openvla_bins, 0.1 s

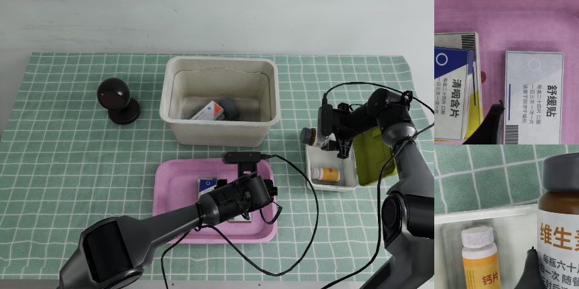R 296 -15 848, -25 30 92, 14 -93 34, 49. L 67 117 793, 2 14 99, 100 0 -2, 80. Camera 862, 0 -46 -89

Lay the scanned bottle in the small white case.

136 127 135 127 131 125 110 128 128 128 128 128 128 206
